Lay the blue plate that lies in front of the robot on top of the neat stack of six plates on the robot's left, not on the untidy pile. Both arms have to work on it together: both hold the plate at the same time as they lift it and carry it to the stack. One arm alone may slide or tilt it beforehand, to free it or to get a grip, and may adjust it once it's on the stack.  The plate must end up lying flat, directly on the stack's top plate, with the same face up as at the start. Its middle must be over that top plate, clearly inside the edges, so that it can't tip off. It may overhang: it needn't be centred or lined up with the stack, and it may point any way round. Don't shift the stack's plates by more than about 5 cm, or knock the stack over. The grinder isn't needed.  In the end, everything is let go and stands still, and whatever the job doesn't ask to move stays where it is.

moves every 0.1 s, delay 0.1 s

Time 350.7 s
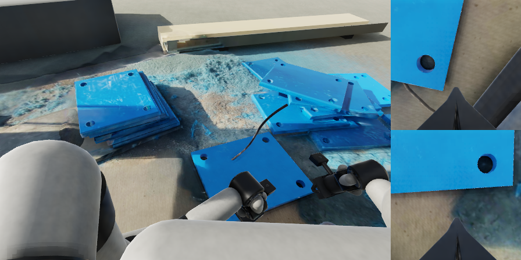C546 R612663333492596528597501526000e605587243 L545663311522597513553499415000e471603265

R501523500e499523502 L499522502e500522500
R500523500e499523502 L500522501e500522501
R500523500e499523502 L500522501e500523501
R501523500e499523502 L499522501e500523500
R501517501e499517502 L498516503e500517500
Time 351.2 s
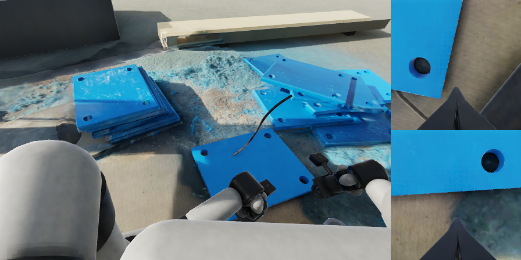C546 R610671337492596528597501526000e603594247 L543671314522597513553499415000e469610268

R501511501e499511502 L499510503e500511500
R501507501e500507502 L500505502e500506501
R501506500e500506501 L500504501e499506501
R500506499e500506501 L500504502e499506501
R500506500e500506501 L500505502e500507501
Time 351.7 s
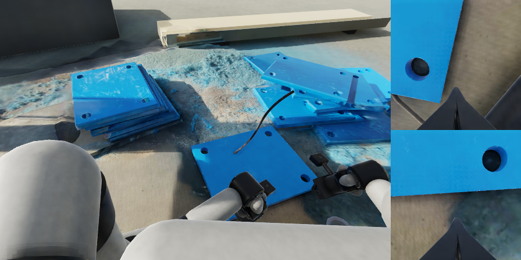C546 R613666336492596528596500526000e606589246 L545666314522597512553499415000e472605268

R499505501e500506502 L499504503e500505500
R501505501e500505502 L499503503e500505500
R501505500e501506502 L500504503e499506501
R500506500e501507501 L500504502e499507501
R500507500e500507502 L500504502e500507501
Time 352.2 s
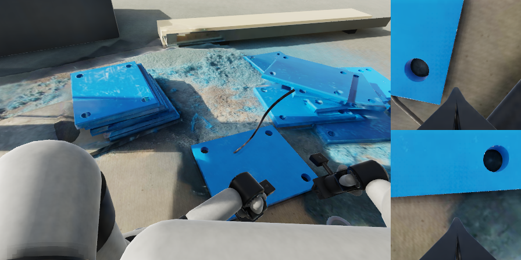C546 R613666336492596529596500526000e606589246 L545666314522597512553499415000e472605268

R500505500e500506502 L499503503e500505500
R501505500e500505501 L499503503e500505501
R501505500e500506502 L499503503e499506501
R501505500e501506502 L500504502e499507501
R501506500e500506502 L500505502e500507501
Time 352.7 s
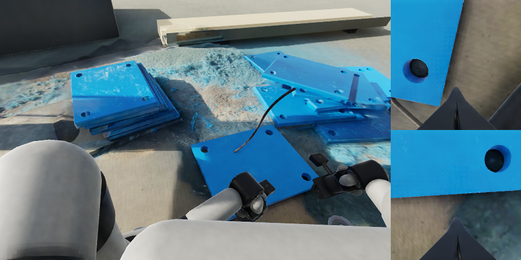C546 R617666337491595528596500529000e612590247 L550667313521597513556499417000e478606265

R500505501e500506502 L500503503e500505500
R501504501e500505502 L500502503e500504501
R501503500e500504502 L499502503e499504501
R501504499e501504501 L500501502e499504501
R501503500e501504501 L500501502e500504501
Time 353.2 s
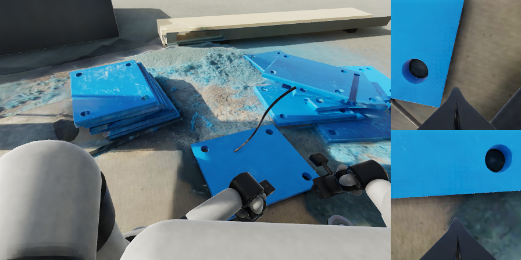C546 R617666337491596528596500529000e612590247 L549667313521597513556499417000e478606265

R501503500e501504502 L500501502e500504501
R500504499 L500501503
R499503499 L500501502
R500502500
hold
R500502500
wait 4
R497514501499500500500 L499515498501501501500
R494527502 L498529496
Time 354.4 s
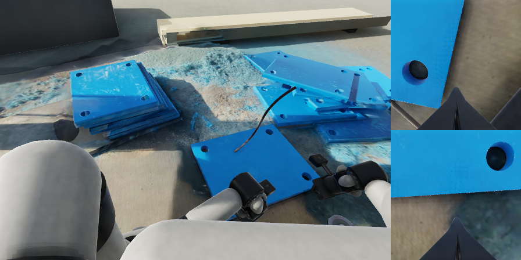C546 R617668337492596528596500529000e611590247 L550667314522596514556500417000e478606265

R494532502 L497535495
R498526502 L498530495
R501516502 L500519498
R501509506 L500513500
R501504505 L502507501
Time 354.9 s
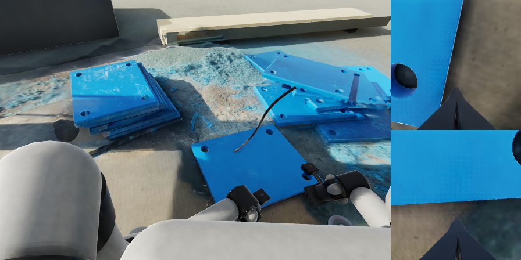C546 R615680336491596526596501529000e608593250 L549679313520597516555502416000e478606264

R501502502 L501505499
L501502499
L501502499
L501502499
hold
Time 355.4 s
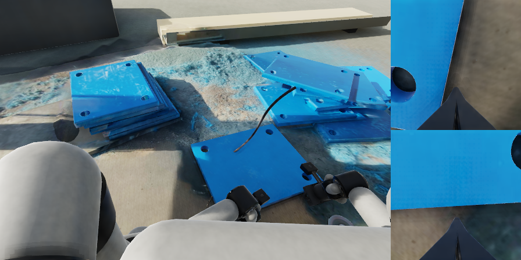C546 R615681337491596527596501529000e607594251 L549680313520597516555502416000e479606264

hold
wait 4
R499503503 L499503502
R498505505 L498504503
R498506506 L498505504
R497505506 L499504505
